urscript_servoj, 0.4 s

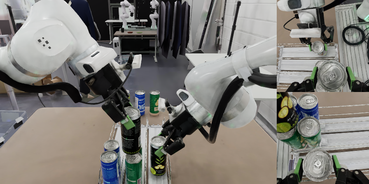R joints 54 -19 -20 -151 55 147 -96, 364 -76 126, 2 67 -75, 100 -4 -1, 58. L joints -51 -25 6 -135 -26 129 61, 310 6 273, -2 -53 -85, -100 4 0, 58. Camera -140 -21 567, 90 1 -43, 1 -100 -1
servoj([0.9479, -0.3324, -0.3489, -2.6307, 0.9540, 2.5652, -1.6806]) # right
rq_move(73) # right
servoj([-0.8850, -0.4438, 0.1020, -2.3581, -0.4470, 2.2555, 1.0724]) # left
rq_move(73) # left

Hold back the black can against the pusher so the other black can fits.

servoj([0.9379, -0.1882, -0.4252, -2.4704, 0.9667, 2.4758, -1.7437]) # right
rq_move(197) # right
servoj([-0.9154, -0.3233, 0.0505, -2.2607, -0.4587, 2.3053, 1.0099]) # left
rq_move(198) # left
